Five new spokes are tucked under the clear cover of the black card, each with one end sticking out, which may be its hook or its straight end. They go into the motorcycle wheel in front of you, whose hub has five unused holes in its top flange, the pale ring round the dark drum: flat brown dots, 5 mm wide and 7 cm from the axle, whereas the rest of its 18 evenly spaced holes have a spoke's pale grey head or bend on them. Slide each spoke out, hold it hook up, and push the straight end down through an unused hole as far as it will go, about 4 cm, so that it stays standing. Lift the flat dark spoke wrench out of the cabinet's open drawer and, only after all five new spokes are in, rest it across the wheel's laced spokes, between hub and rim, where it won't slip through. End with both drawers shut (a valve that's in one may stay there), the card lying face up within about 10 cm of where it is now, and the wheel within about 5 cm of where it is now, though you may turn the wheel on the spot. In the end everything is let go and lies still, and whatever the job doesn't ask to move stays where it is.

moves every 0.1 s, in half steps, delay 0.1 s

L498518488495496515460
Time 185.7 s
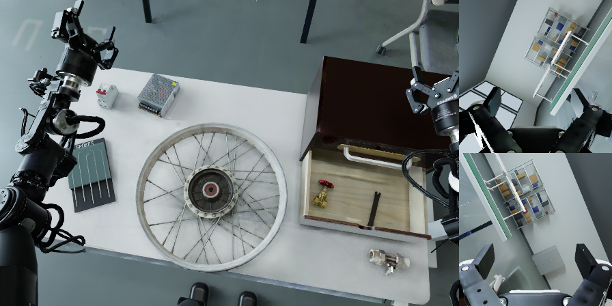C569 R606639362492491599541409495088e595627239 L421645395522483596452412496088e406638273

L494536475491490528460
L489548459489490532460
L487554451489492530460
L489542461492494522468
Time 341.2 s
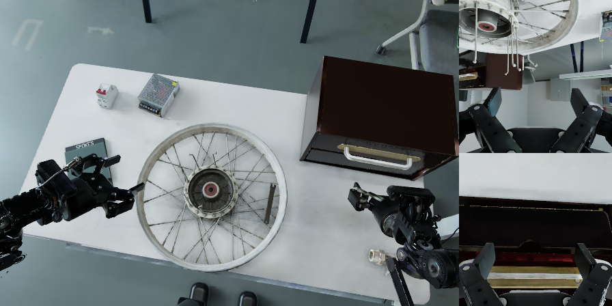C569 R593710310507571570400501509087e595606243 L444678309562554557568498427087e372600241

R501502496
hold
hold
hold
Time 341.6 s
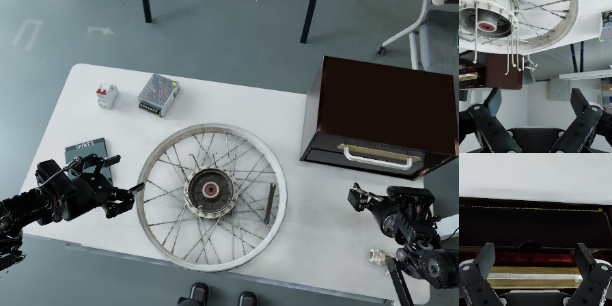C569 R593710310507572569400501509087e595606243 L444678309562554557568498427087e372600241

hold
hold
hold
hold
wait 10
done
